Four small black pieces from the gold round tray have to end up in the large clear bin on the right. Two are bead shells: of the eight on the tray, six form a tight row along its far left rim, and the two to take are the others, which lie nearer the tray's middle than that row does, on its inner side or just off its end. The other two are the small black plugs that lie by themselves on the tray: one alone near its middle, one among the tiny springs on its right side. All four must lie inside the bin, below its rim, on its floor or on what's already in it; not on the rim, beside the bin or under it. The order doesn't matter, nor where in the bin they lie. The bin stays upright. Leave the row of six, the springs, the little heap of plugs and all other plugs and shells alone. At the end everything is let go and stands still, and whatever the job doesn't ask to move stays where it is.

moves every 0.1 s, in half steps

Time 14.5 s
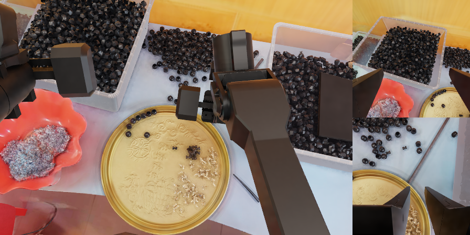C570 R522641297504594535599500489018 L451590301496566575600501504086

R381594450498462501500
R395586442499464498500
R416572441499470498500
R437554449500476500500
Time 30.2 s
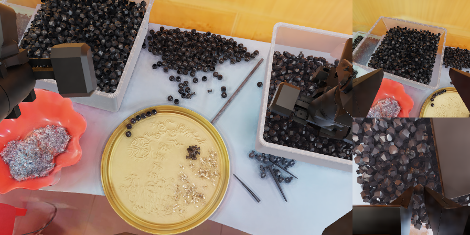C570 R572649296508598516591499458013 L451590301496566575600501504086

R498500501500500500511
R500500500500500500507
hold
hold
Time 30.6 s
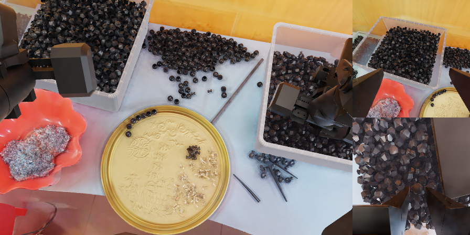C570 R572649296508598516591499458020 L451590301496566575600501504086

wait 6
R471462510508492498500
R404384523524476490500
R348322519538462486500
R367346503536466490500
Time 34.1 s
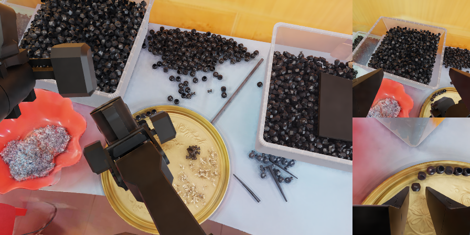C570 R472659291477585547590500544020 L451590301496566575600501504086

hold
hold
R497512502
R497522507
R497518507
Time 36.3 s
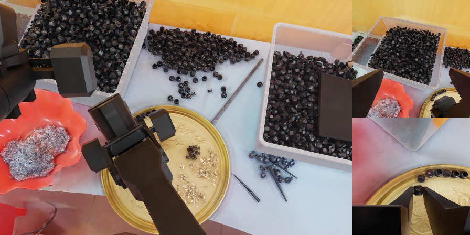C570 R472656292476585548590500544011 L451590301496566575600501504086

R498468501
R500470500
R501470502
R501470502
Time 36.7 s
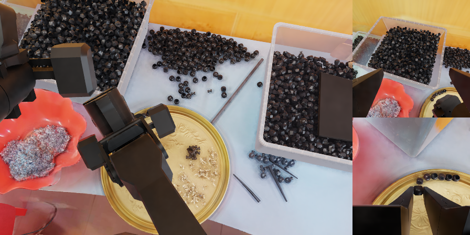C570 R472650292476585548590500544011 L451590301496566575600501504086

R500470500
R498468501
R498468501
R500480500
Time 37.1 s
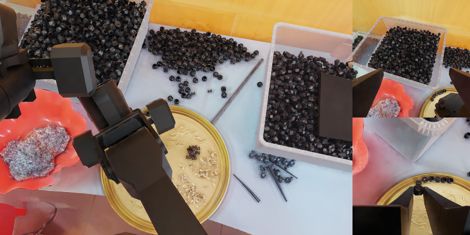C570 R472644292476585548590500544011 L451590301496566575600501504086

R502494499
hold
hold
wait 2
R508498509499502498500
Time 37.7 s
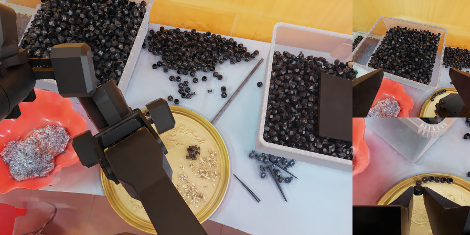C570 R472644292476585548590500544011 L451590301496566575600501504086

R537490534499512498500
R575480560496524498500
R616474580492534498500
R650468587489542497500
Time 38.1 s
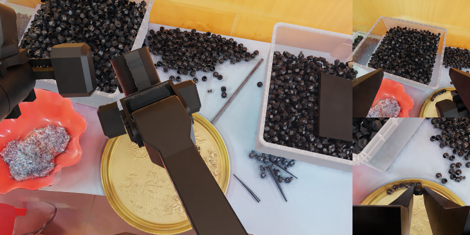C570 R489640304487587548596500527011 L451590301496566575600501504086

R680466583489548497500
R704464569487552498500
R714464547488552500500
R710466524488550500500
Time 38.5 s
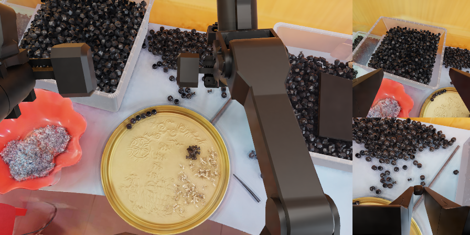C570 R530633317504591542600499492011 L451590301496566575600501504086

R695470502489546502500
R663474489492538502500
R627482482494530501500
R575490485497518502500
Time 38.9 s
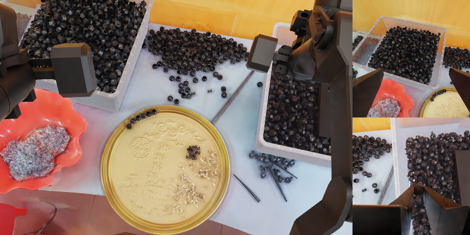C570 R560628314513593535595499468011 L451590301496566575600501504086

R528498492497506502500
hold
hold
hold
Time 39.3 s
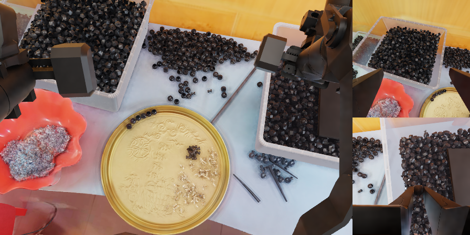C570 R562628314513593534594500466011 L451590301496566575600501504086

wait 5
R518526503494504501500
R560582506479514508500
R592632498468520512500
R581618491472518512500
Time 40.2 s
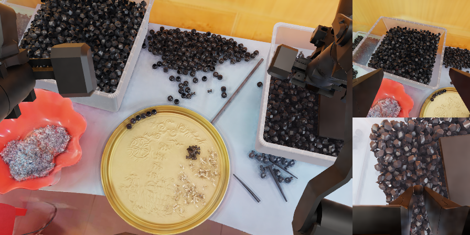C570 R574645314510598519590499457011 L451590301496566575600501504086

R536556495488508507500
R505510501
hold
hold
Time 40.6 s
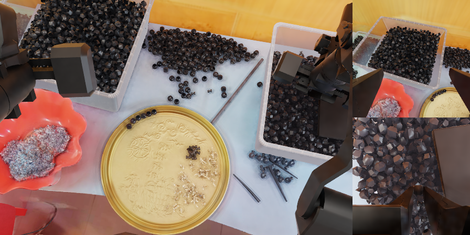C570 R576650313508599515590500456011 L451590301496566575600501504086

hold
hold
R500498500500500500523
R500498500500500500523
R500500500500500500514
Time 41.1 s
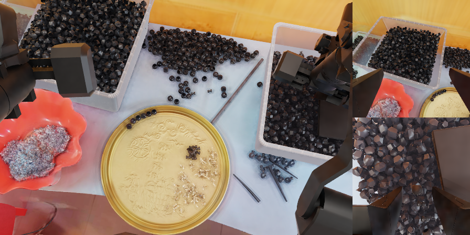C570 R576649313508598516590500456035 L451590301496566575600501504086

hold
hold
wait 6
R499482498503500498500
R493446488507500496500
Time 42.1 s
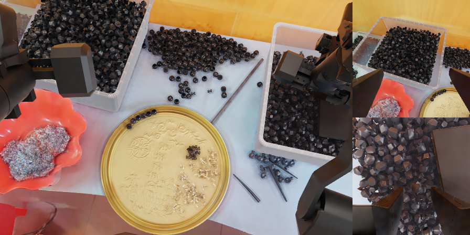C570 R576647313508598517590500456034 L451590301496566575600501504086

R485406474512500493500
R481388460516500492500
R480398458516500492500
R486434469511500496500
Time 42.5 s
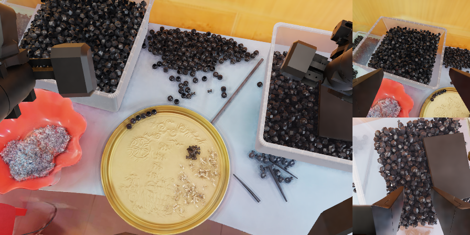C570 R572627306513595527590500456034 L451590301496566575600501504086

R493474485
R500498496
hold
hold
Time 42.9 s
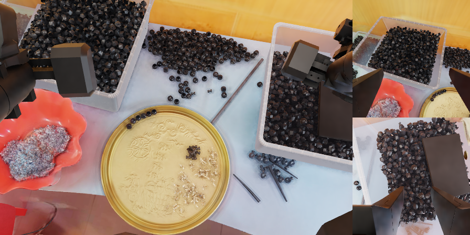C570 R572625305513595528590500456034 L451590301496566575600501504086

hold
hold
hold
hold
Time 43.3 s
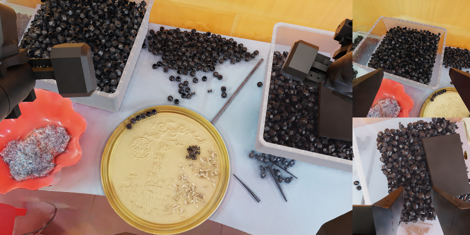C570 R572625305513595528590500456034 L451590301496566575600501504086

hold
hold
hold
hold
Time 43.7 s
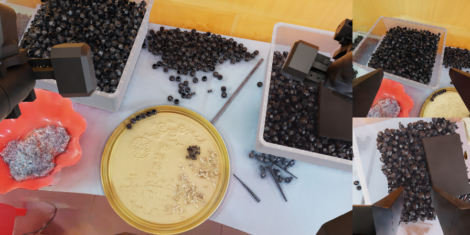C570 R572625305513595528590500456034 L451590301496566575600501504086

hold
hold
hold
hold
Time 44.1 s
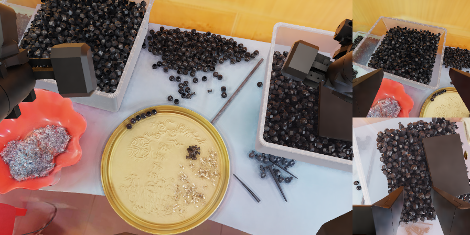C570 R572625305513595528590500456034 L451590301496566575600501504086

done
